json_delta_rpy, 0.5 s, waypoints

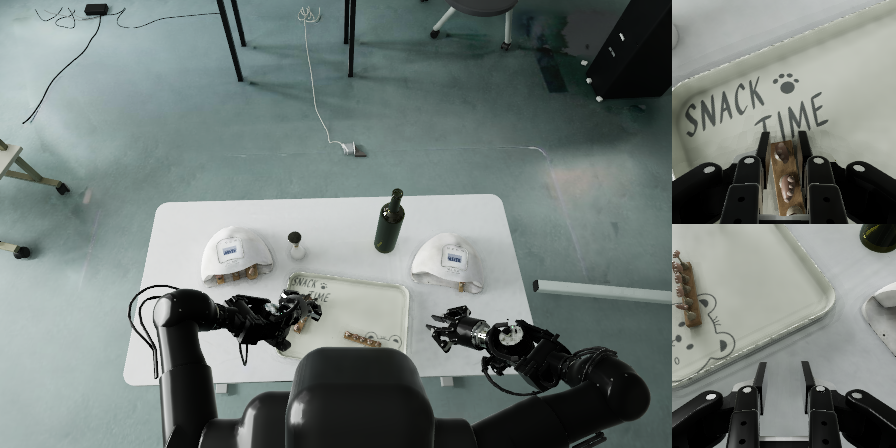R 312 -263 93, 37 53 -76, 82 -58 0, 29. L 393 84 34, 48 -30 -83, -53 -85 1, 23. Camera 13 0 1235, 47 1 -88, 2 -100 0

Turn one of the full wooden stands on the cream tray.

{"right": {"position": {"x": 0.1, "y": -0.2, "z": 0.2}, "grip": 0.35}, "left": {"position": {"x": -4.1, "y": 3.1, "z": 5.1}, "rotation": {"roll": 0.3, "pitch": -0.1, "yaw": 0.4}, "grip": 0.30}}
